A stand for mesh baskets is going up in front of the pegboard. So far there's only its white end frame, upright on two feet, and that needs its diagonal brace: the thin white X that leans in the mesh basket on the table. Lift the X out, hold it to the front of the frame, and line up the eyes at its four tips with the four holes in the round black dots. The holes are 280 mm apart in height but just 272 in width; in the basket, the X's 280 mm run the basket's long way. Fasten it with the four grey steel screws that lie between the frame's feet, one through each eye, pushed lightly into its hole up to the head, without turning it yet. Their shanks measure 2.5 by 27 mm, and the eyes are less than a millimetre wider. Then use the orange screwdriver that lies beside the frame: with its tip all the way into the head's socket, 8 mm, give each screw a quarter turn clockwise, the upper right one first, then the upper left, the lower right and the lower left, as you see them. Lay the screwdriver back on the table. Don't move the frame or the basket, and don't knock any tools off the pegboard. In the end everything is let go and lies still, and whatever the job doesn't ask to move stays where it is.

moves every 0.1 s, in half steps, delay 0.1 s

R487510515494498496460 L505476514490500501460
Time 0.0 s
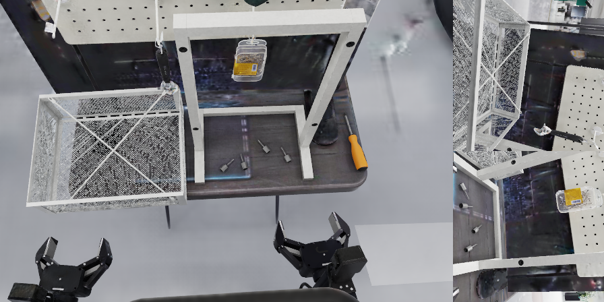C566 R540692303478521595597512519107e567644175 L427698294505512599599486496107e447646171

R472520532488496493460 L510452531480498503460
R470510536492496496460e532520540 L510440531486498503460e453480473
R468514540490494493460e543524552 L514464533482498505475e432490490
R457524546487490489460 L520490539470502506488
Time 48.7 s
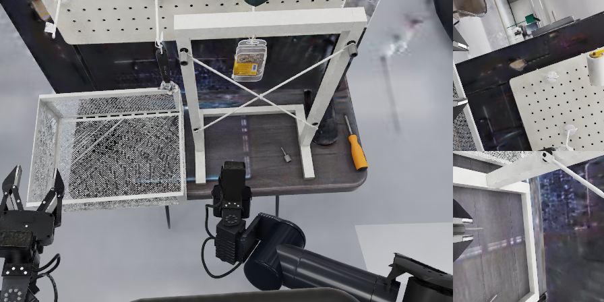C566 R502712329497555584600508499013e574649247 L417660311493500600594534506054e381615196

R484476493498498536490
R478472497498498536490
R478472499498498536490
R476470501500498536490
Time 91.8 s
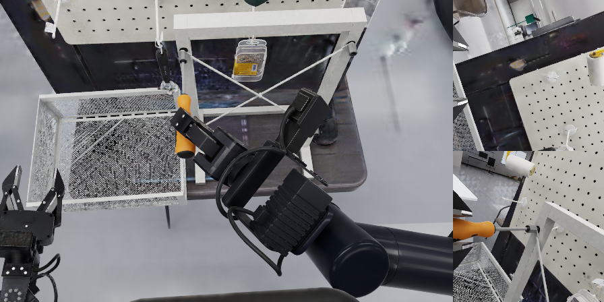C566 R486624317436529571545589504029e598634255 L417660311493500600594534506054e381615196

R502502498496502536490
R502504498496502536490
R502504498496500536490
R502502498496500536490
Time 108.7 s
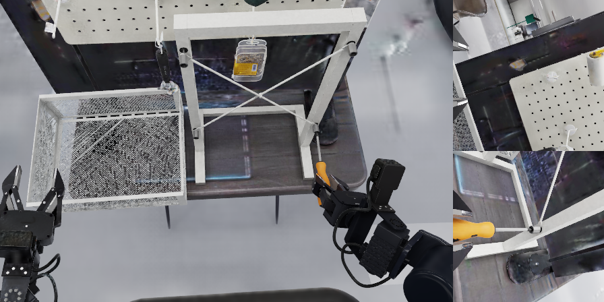C566 R553695319474560576594535505029e623622226 L417660311493500600594534506054e381615196

R501508488
R500506492
R500508492
R500508492
R500506492
R500506492
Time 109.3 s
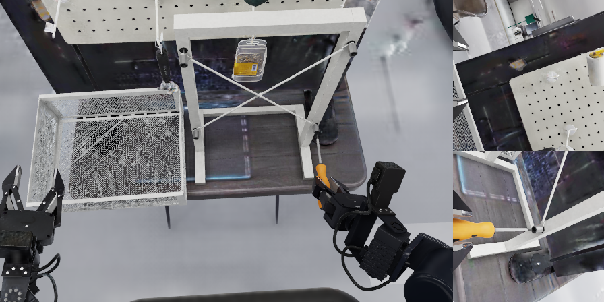C566 R553696318474560576594535505029e623622225 L417660311493500600594534506054e381615196

R500504496
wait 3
R500500502
R500498506
R500496508
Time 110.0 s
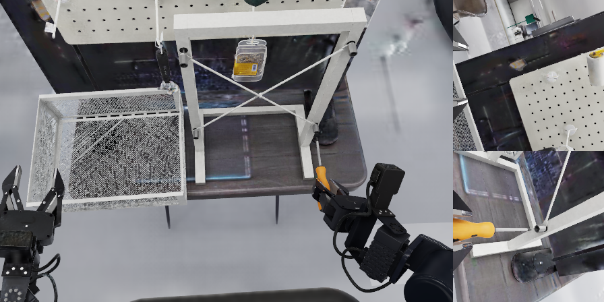C566 R553696317474561575594534505029e623622225 L417660311493500600594534506054e381615196

R500496508
R500498508
R499498510
R499496512
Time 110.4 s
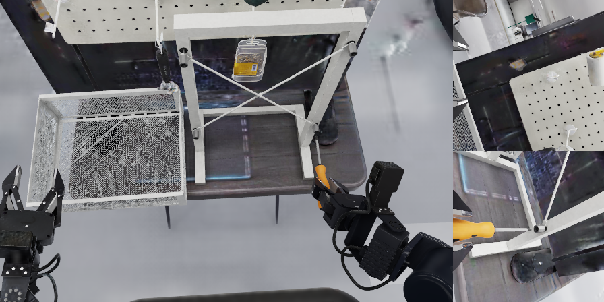C566 R552696318474561575594534505029e623622226 L417660311493500600594534506054e381615196

R501496512
R499496512
R499496510
R500496508
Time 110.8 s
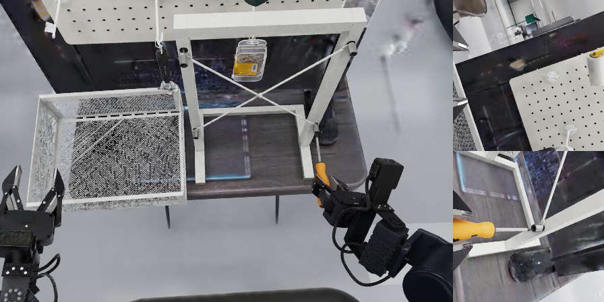C566 R553696320474561575594534505029e623623226 L417660311493500600594534506054e381615196

R500498506
R500496506
R500496506
R500496506
R500496506
R500496504
R500496504
R500496502
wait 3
R500500496
R501502490
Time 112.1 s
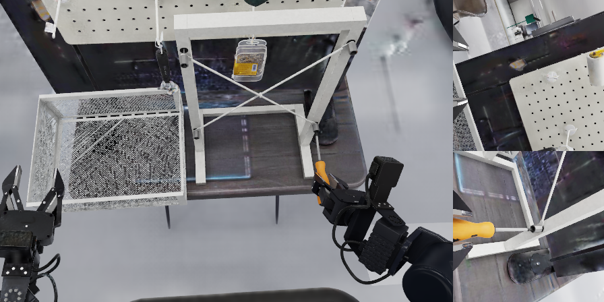C566 R552695321474560576594535505029e623623227 L417660311493500600594534506054e381615196

R501508480
R501510476
R501512482
R501512486
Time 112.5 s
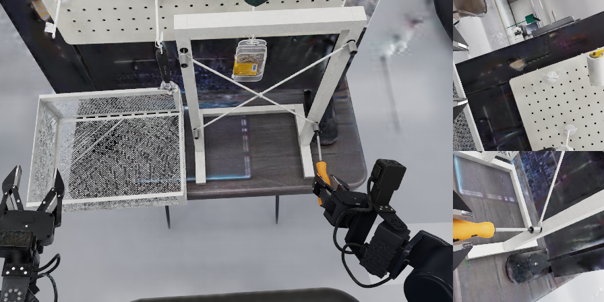C566 R553695319474559576594535505029e623622226 L417660311493500600594534506054e381615196

R501510488
R501510490
R501510490
R501510490
R500510492
R500506496
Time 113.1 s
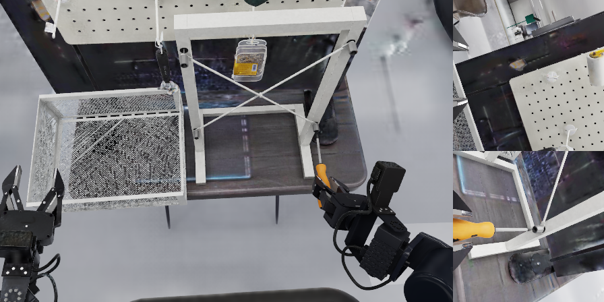C566 R553696318474560576594535505029e623622226 L417660311493500600594534506054e381615196

R500504498
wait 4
R500498502
R500494504
R500492508
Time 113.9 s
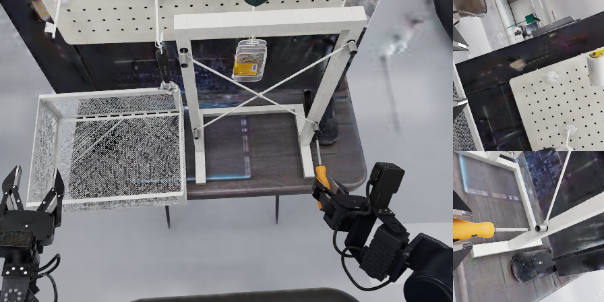C566 R553697318474561575594534505029e623622226 L417660311493500600594534506054e381615196

R499490512
R499492514
R499494512
R501494510
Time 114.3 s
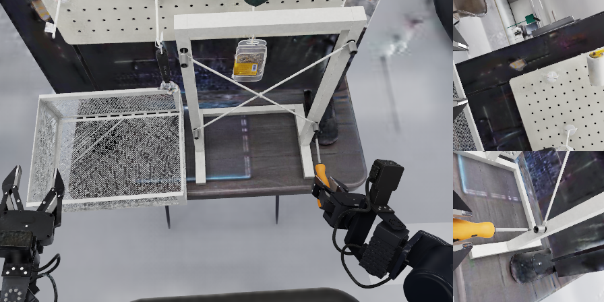C566 R552696319474561575594534505029e623622226 L417660311493500600594534506054e381615196

R502494506
R502494506
R500496504
R500496504
R500496504
R500496504
R500498502
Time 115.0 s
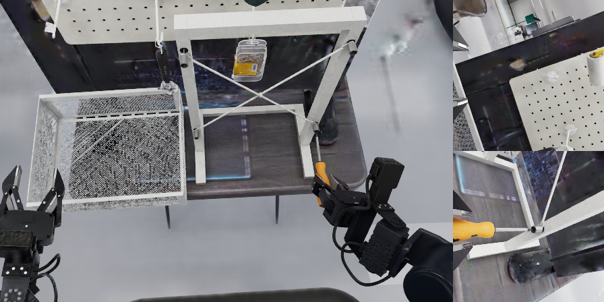C566 R552695320474560575594534505029e623622226 L417660311493500600594534506054e381615196

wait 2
R500500502
R500500506
R500500508
R502500508
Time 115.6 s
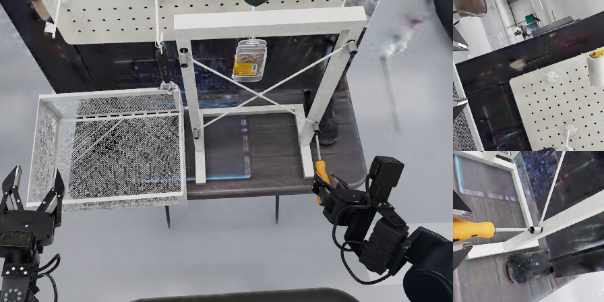C566 R552695320474560575594534505029e623623227 L417660311493500600594534506054e381615196

R500500508
R500500508
R500500506
R500500506
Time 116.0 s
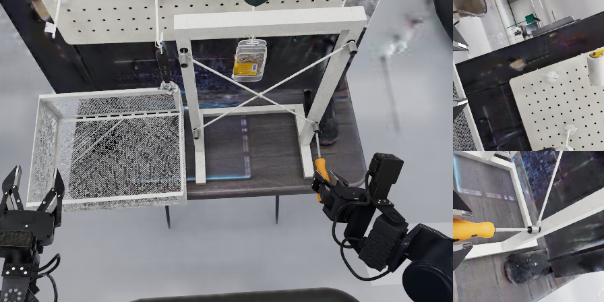C566 R553695322474561575594534505029e622623227 L417660311493500600594534506054e381615196

R500500504
hold
hold
hold
L526488507499500490460
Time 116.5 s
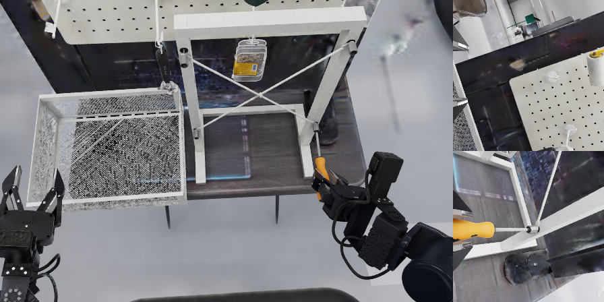C566 R552695322474561575594534505029e622623228 L417660311493500600594534506054e381616196

L551474513495500478460
L563466516497502474460
L563464516497502476475
L563464518495502474489
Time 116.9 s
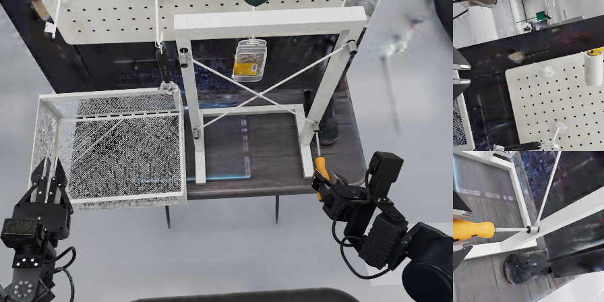C566 R552695322474560575594534505029e622623228 L428655314494506600598519505000e383620197

L561462517497502474500
L561464517497502474500
L563462518497500474500
L559462517497500476500e535550510
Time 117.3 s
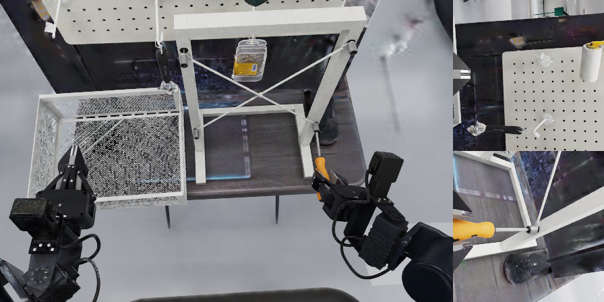C566 R552695322474560575594534505029e622623228 L440649317496511599600501504000e388627199

L561462517497502474500
L563460518498502472500
L559462517497500474500
L561460517497500474500
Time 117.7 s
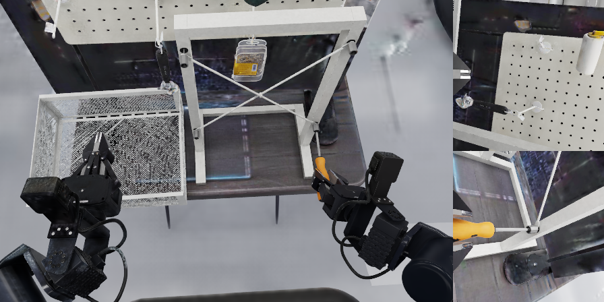C566 R552695322474560575594534505029e622623228 L451644320498514599599485504000e394635202

L565460520497500474500
L561460517497502476500
L561460517497502474500
L563460518498500472500e568544536
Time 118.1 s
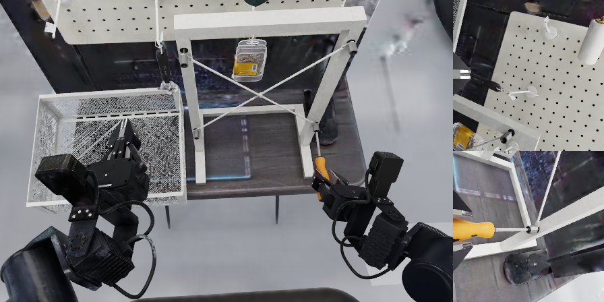C566 R552695322474560575594534505029e622623228 L463638323501518598595468505000e404644208

L561462517497502474500
L559464519498502472500
L557466523496500472500
L549474519495500476500
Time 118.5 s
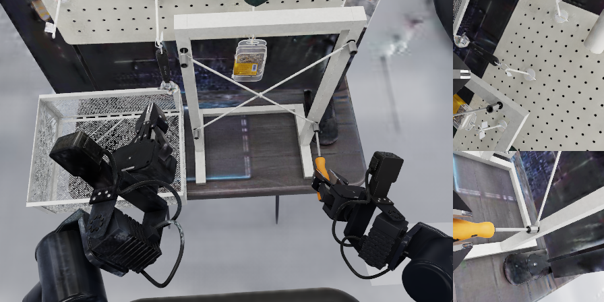C566 R552695322474560575594534505029e622623228 L476630327506521597585448506000e417652216

L537480524499500488500
L526492530
L523492527
L517494523
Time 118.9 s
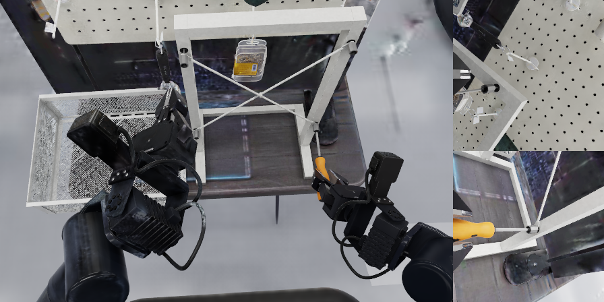C566 R552695322474560575594534505029e622623228 L482628332507522597582444506000e425654222

L513496519
L511496515
L511496513
L511498513e493494522
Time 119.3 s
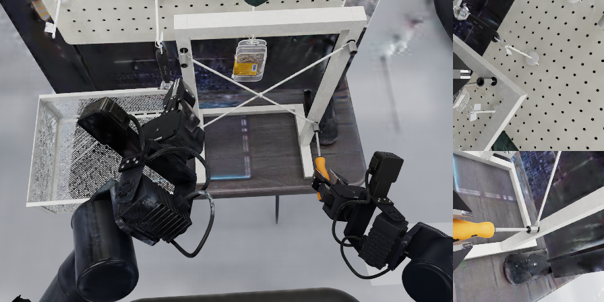C566 R552695322474560575594534505029e622623228 L484627335508522597582443506000e428654226

L511498513e489492523
L509498511
L504498506
hold
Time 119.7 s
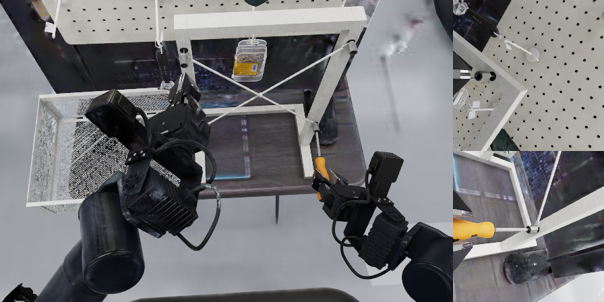C566 R552695322474560575594534505029e622623228 L486627337507522597582444506000e427653229

hold
hold
L500498506
L499496512
L499496510
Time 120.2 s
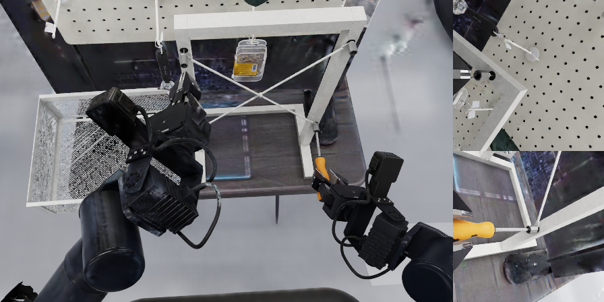C566 R552695322474560575594534505029e622623228 L486627338508522597582443506000e427653230

L499498510
R500500498 L499500510e487492513
L500498508e483492513
R500500496 L498498506
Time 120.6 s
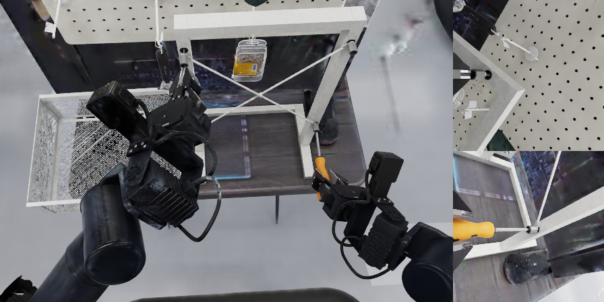C566 R552695322474560575594534505029e622623228 L486626340507522597582443506000e427653232

R500500496 L500500506
R500502494 L500500506
R500502494 L500500504
R500500494 L500500504
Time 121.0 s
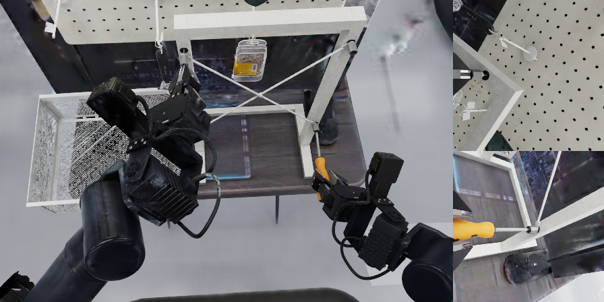C566 R552695322474560575594535505029e622623227 L486627341507522597582444506000e426652234

R500500496 L500500504
L500498504e487494509
L500498504e488494507
hold
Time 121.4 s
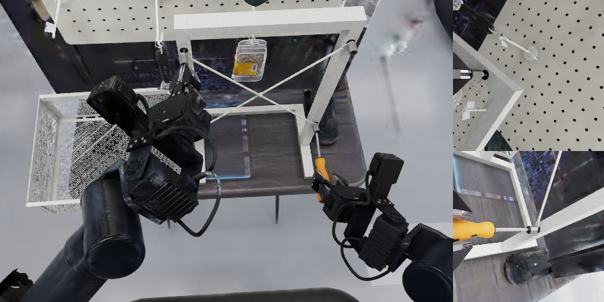C566 R552695322474560575594534505029e622623227 L486627341508522597582443506000e425651234

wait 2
R500502498
R500502496 L498500502
L498500504
L500500504
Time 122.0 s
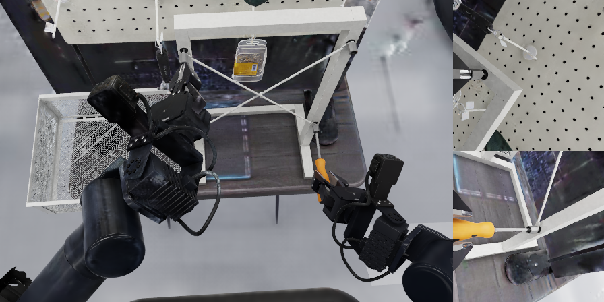C566 R552695321474560575594534505029e622623227 L486626342508522597582444506000e425651235

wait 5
R500500502
hold
hold
R500498500499500516490
R500498500498500532490
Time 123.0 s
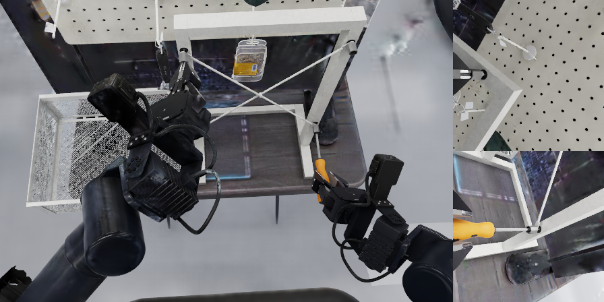C566 R552695321471559575592539505029e623623227 L486627342507522597582444506000e425651235

R502498500498500536490
R502498500498500536490
R502498500498500536490
R502500500498500536490
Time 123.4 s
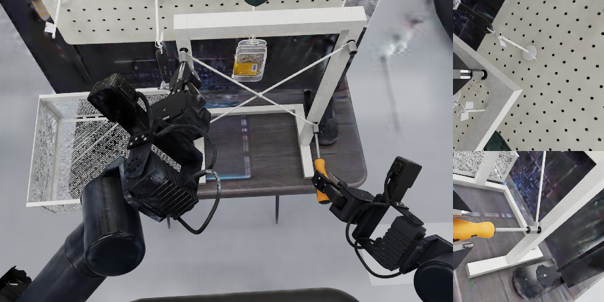C566 R552695321455550574578563504029e623622225 L486627342507522597582444506000e425651235

R502500500498500536490
R502498502498500536490
R502498502498500536490
R500498502498500536490
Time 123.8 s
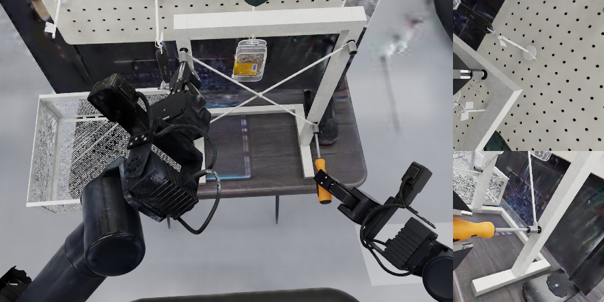C566 R552694321443538573558582503029e623623223 L486627342508522597582444506000e425651235

R500498502498500538490
R500498502498500538490
R500498502498500536490
R502498502498502536490e478528497
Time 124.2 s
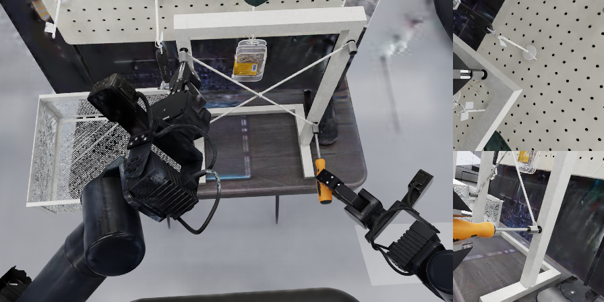C566 R552694321435524572536593502029e620626223 L486627342508522597582444506000e425651235

R502498502498502536490e476530499
R502498502498500538490
R502498504498500538490
R502498506498500536490
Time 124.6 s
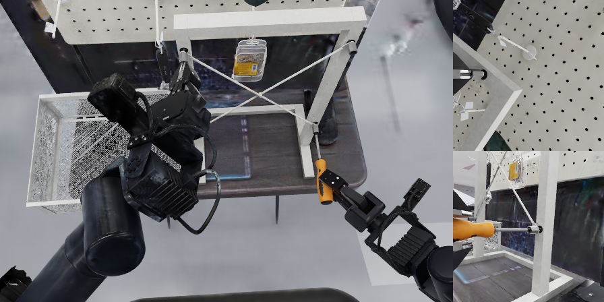C566 R552694320431504572505600499029e615632224 L486627342508522597582444506000e425651235

R502498504498500536490
R502498504498502538490
R500498504498502538490
R500498506498500536490
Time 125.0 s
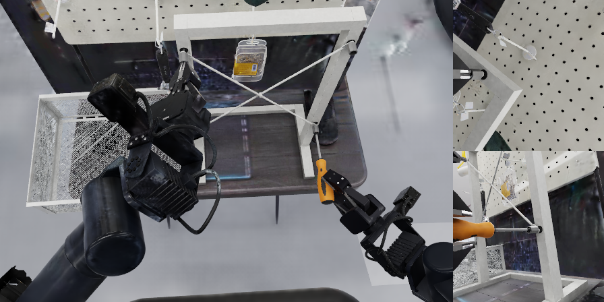C566 R553693320432489572481598498029e609637228 L486627342508522597582444506000e425651235

R502498506498500536490
R502498506498500538490
R502498506498500538490
R502500506498500536490
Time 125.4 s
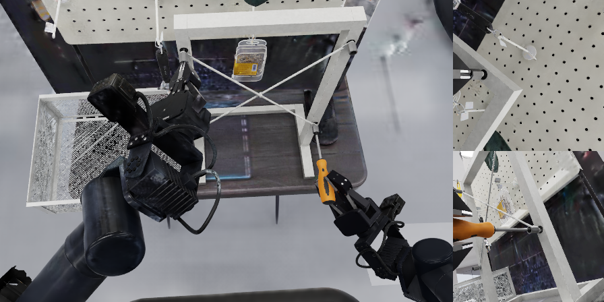C566 R553693320438469572451587496029e599643236 L486627342508522597582444506000e425651235

R500500508499502520490
R497498510
R500496504
hold
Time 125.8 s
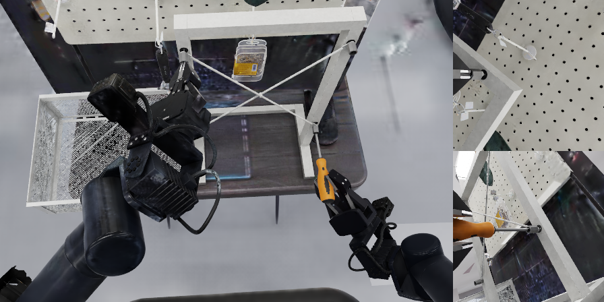C566 R553693321441465573444583495029e593645241 L486627342508522597582444506000e425651235

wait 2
R500498494 L501500488
R501498486 L501500476
R503500478 L482504457
R503500476 L465508444
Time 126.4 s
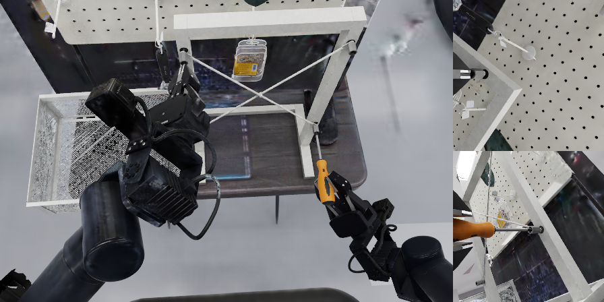C566 R553693319442464573444583496029e595645239 L485626339508521597582443506000e423651233

R503502476 L453510441
R481504477498498494490 L445516453500500506500
R459504478499500488490 L438522464501500512500
R451500475501500488490 L436524470503498516500
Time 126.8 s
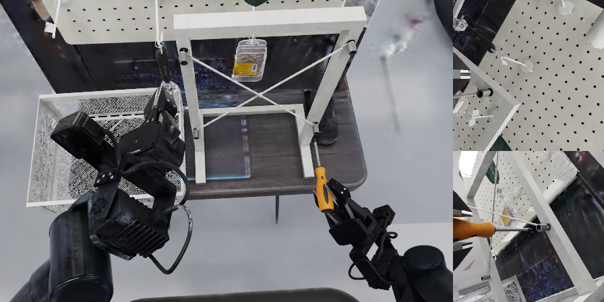C566 R549693315440467573448585496029e599644233 L474628329507520598584446505000e411648221

R459500480501498484490 L433524472503498518500
R467500490501500478490 L433528474501498518500
R468500494503500474490 L433526476501498518500
R464500492503498476490 L433526476501498518500
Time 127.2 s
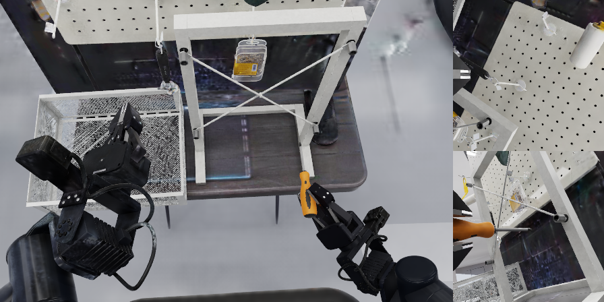C566 R541694313435476573462593497029e603643226 L460631324503518598590456505000e399640211

R466500494501500476490 L431526476503498518500e455454445
R468500494501500476490 L433528476503498518500e459452448
R466498492503498476490 L433532474501496516500
R466500494503500474490e503498474 L433532474499498518500
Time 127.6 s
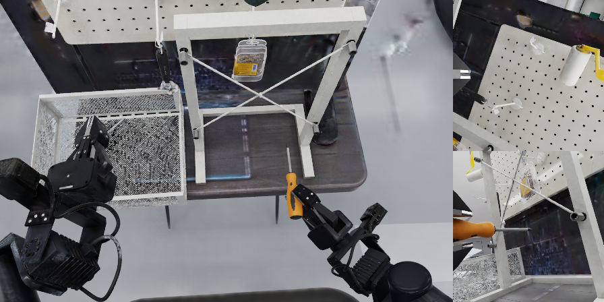C566 R534694312432488572481598498029e605642221 L447635320499514599594467505000e389630202

R466500494501500476490e501500474 L433534476499498518500
R468498494501500476490 L433532476501498518500
R466498496503500476490 L433534474499498518500
R466498494503500476490 L433532474499498518500
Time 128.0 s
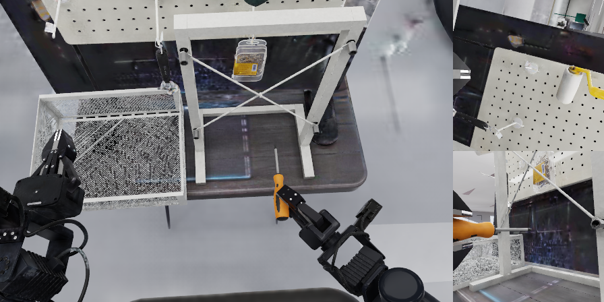C566 R528694312431500572500600500029e606641218 L433639316496511599597478506000e383618196

R464502492501500476490 L435532476501500518500e486454471
R464502492501498476490 L435534476499498518500e494464468
R464500494501498476490 L431534474499496518500
R456500494502500470490 L461522484499500510500
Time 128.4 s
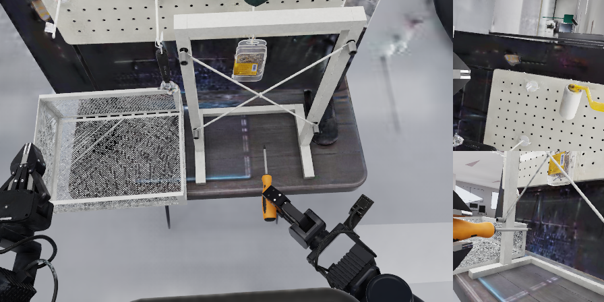C566 R522695312432511572517599501029e605642216 L421642313494508600599488507000e380611192

R448500493504500466490 L486516491
R444496493504498466490 L500504498
R446496495504498464490
R446494497504500464490
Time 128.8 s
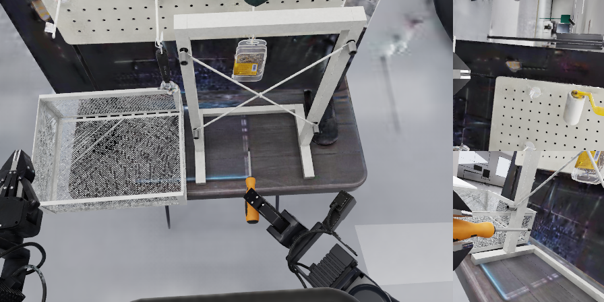C566 R512696310438530573547588503029e602644217 L418645311494508599599491507000e380609190

R444496495504500466490e465522508
R444496497504498466490
R446498495502498464490
R446494497504498464490
